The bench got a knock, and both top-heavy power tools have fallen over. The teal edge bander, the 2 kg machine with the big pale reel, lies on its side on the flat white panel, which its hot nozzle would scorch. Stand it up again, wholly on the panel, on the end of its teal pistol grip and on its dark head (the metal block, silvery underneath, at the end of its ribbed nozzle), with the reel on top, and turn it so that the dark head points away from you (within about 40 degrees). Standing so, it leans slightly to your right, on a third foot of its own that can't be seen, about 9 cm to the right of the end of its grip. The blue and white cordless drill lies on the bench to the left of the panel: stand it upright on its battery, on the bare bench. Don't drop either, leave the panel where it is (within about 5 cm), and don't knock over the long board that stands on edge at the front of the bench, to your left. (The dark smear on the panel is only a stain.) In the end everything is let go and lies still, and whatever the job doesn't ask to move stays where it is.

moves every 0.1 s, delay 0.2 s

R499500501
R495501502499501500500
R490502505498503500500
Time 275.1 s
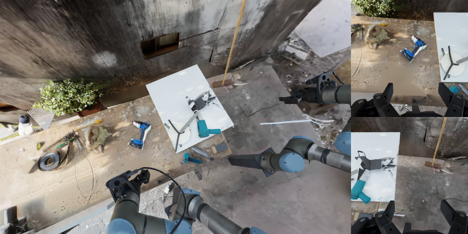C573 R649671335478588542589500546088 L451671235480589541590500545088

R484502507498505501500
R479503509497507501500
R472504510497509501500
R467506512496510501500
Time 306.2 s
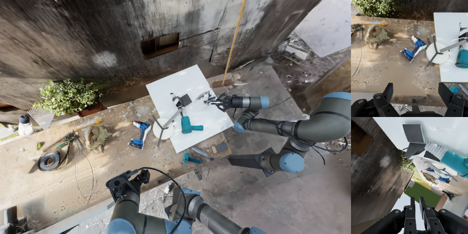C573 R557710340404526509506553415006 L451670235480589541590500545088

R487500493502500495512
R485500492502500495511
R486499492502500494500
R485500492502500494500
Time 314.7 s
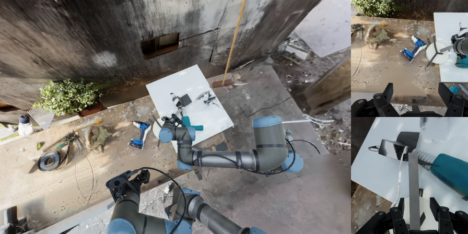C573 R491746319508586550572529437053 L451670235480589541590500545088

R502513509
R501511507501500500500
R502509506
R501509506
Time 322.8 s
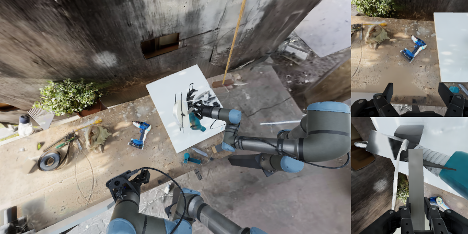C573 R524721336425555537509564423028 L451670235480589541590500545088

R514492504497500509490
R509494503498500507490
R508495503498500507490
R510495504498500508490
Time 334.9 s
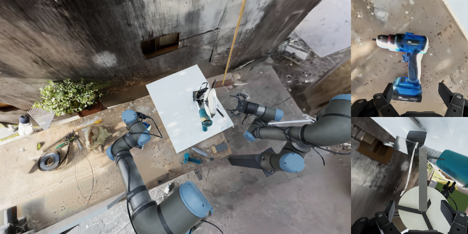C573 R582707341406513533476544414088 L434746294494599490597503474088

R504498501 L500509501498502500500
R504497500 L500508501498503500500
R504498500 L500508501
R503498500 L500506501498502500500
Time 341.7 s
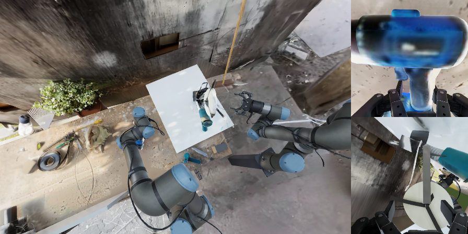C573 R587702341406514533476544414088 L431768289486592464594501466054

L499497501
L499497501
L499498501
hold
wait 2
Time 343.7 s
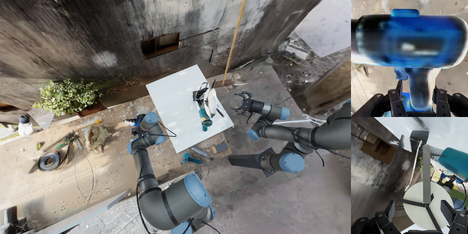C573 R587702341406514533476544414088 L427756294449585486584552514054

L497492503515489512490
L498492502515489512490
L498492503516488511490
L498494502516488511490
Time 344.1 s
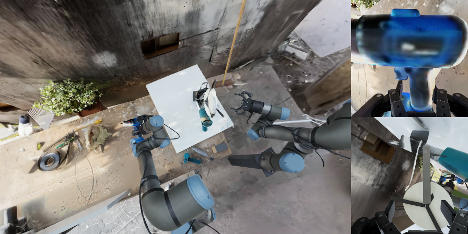C573 R587702341406514533476544414088 L426752295438578493572560535054

L498496502516489511490
L499496502516490511490
L499496502517490510490
L499497501518490509490
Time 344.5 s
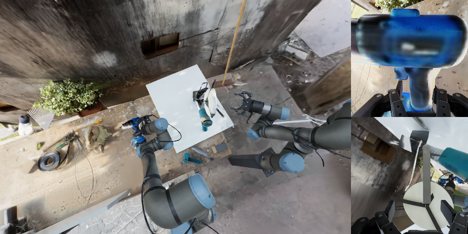C573 R587702341406514533476544414088 L425749296428569499556560557054

L499498500518490509490
L499498500518490509490
L499498501518490508490
L499499501518490508490
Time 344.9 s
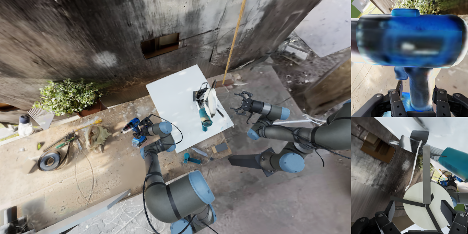C573 R587702341406514533476544414088 L424747297419558504539548579054

L500500500518491508490
L500500500519491508490
L500500499519491507490
L500500500519491506490
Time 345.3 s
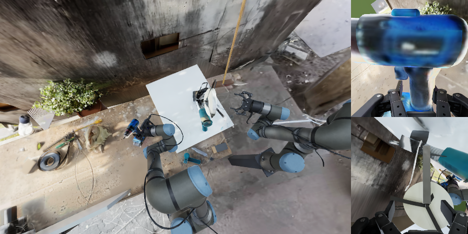C573 R587702341406514533476544414088 L424746297413548507524531592054

L500501499519492506490
L500501500520492507490
L500501500520492507490
L500501500520492506490
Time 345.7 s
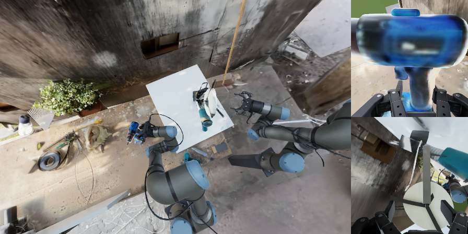C573 R587702341406514533476544414088 L424746297409540508514511598054

L500501500513495503490
L500501499505498501490
hold
hold
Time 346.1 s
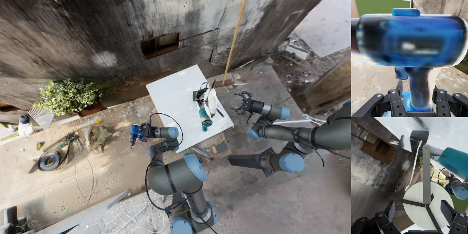C573 R587702341406514533476544414088 L424746297406533508506494600054

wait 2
L500504500
L500506500501500501490
L500506500
L500506500
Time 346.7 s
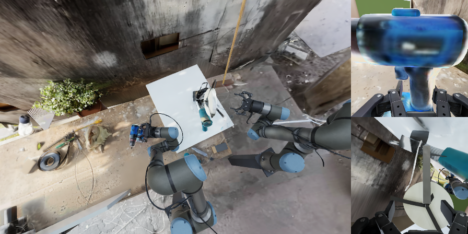C573 R587702341406514533476544414088 L424747297406533508507494600054

L500507501
L500508501501500500490
L500507500
L500506500
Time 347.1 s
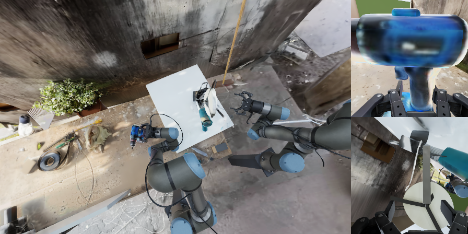C573 R587702341406514533476544414088 L424749297406532508507493600054

L500506500
L500506500
L500505500
L500505500
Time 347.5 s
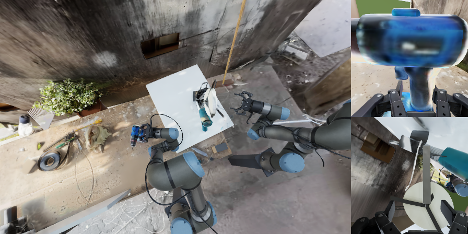C573 R587702341406514533476544414088 L424751297406532509507493600054

L500505500
L500505500
L500504500
L500505501
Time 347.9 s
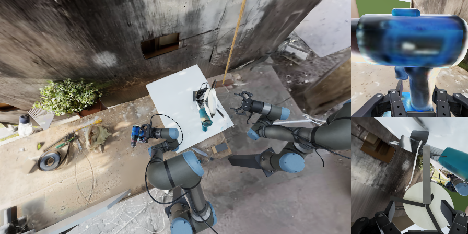C573 R587702341406514533476544414088 L424752297406532509507493600054

L500505501
L500506501
L501507500
L501508500
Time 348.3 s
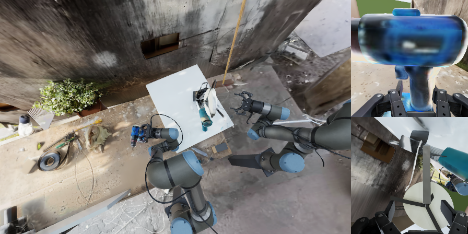C573 R587702341406514533476544414088 L424752297406532508506493600054

L500500500500500500490
hold
hold
hold
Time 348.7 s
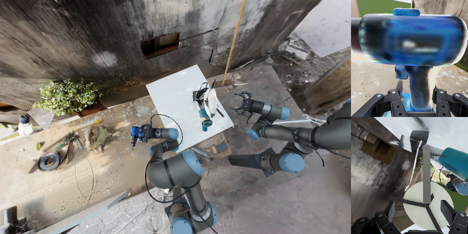C573 R587702341406514533476544414088 L423752297406532508506492599054

hold
L500502500
L500503500
L500502500500500500535
L501502500500500500535
L501502500500500499535
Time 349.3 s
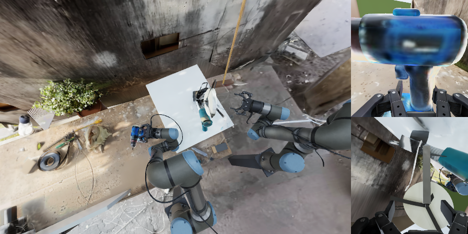C573 R587702341406514533476544414088 L423752297405531508506492599054

L501502500500500499525
L501502500500500499512
L501501499
L507495499500500499500
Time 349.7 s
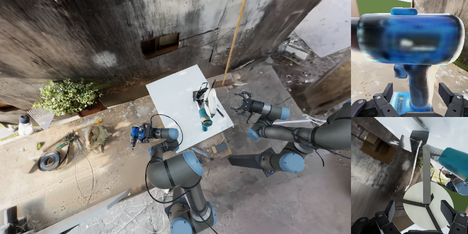C573 R587702341406514533476544414088 L424752297406532508506492599088

L512490498499500498500
L521480498499500495500
L525476497499500492500
L527470498500500490500
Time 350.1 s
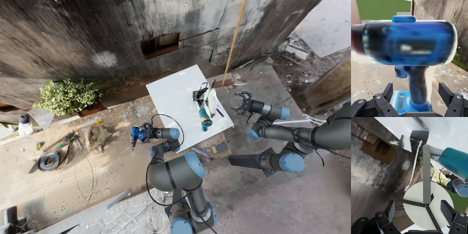C573 R587702341406514533476544414088 L427749296407535508506493600088

L525469498500500491500
L523467498499500491500
L521466498499500491500
L518464498499500491500
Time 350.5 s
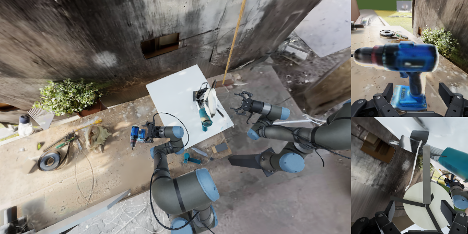C573 R587702341406514533476544414088 L437738295411545508505493600088

L516463498500500491500
L513462499500500491500
L511462499500500491500
L506475500500500495500
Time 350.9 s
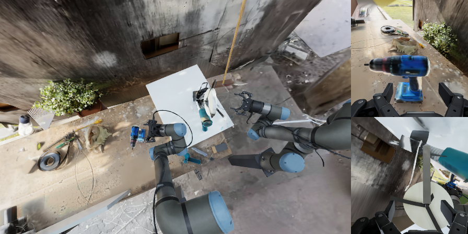C573 R587702341406514533476544414088 L443723295418557507504493600088

L502489500
hold
hold
hold
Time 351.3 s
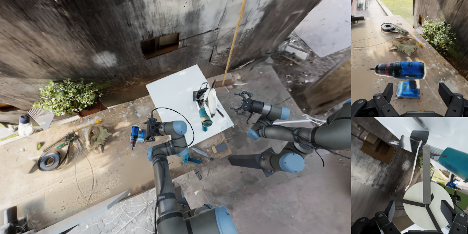C573 R587702341406514533476544414088 L444719295420559507504493600088

hold
hold
hold
hold
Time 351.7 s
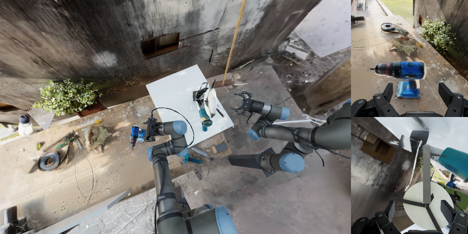C573 R587702341406514533476544414088 L444719295420559507504493600088

hold
hold
hold
hold
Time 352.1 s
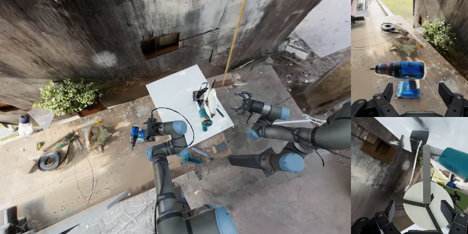C573 R587702341406514533476544414088 L444719295420559507504493600088

hold
hold
hold
hold
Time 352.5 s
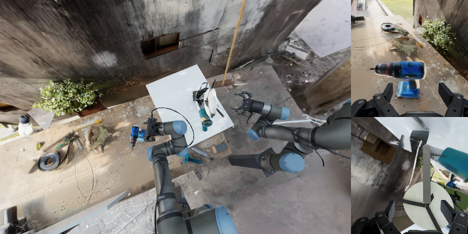C573 R587702341406514533476544414088 L444719295420559507504493600088

done
